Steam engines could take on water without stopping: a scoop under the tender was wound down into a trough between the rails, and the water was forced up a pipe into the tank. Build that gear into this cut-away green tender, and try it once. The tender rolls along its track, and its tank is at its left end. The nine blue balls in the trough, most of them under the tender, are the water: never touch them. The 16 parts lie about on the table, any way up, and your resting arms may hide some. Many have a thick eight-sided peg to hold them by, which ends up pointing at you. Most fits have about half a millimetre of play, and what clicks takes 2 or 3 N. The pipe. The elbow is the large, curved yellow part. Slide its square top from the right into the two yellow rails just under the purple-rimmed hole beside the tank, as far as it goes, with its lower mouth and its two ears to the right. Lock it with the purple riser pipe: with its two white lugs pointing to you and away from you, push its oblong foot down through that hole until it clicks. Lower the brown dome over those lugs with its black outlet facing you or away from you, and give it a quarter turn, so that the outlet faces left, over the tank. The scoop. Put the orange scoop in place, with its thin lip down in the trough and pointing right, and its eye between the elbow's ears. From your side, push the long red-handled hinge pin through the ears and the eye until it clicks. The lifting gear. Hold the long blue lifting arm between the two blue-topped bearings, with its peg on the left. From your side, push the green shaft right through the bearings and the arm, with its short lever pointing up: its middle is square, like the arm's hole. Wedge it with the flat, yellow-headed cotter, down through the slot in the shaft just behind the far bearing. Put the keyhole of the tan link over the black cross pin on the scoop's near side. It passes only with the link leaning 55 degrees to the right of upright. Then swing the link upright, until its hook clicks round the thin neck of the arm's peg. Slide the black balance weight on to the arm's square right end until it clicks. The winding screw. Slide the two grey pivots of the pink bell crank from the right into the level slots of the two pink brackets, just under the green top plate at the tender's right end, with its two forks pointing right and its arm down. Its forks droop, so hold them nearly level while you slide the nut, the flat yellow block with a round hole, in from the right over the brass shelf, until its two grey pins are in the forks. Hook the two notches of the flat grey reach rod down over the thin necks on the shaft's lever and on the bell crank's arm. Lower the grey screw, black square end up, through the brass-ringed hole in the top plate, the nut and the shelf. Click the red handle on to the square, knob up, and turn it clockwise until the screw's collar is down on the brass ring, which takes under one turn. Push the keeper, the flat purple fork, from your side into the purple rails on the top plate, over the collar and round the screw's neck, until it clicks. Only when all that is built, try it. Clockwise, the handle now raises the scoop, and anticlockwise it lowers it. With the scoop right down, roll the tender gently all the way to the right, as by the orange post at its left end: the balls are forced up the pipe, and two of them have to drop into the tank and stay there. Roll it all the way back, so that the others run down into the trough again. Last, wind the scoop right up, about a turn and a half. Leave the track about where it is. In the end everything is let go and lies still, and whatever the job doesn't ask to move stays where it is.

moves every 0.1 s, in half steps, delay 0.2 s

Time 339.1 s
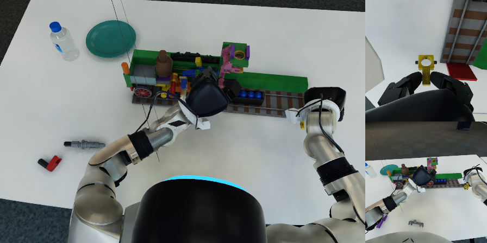C564 R589652329526597499503501600013e582623265 L528637344535545582584447494012e464636291

R454456543510504543490
R453456541510504543490
R455456541510504543490
R455454541510504543490
R455454541510504543490
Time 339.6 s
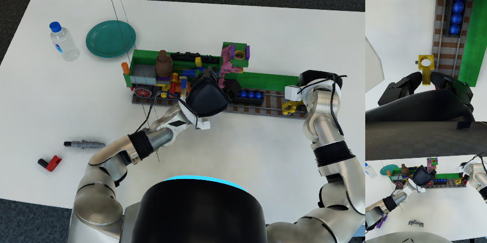C564 R579646336493600501506500600013e579622272 L528637344535545582584447494012e464636291

R455454541510504543490
R455456539510504543490
R453456539510502543490
R453454539510502543490
R453454539508502541490
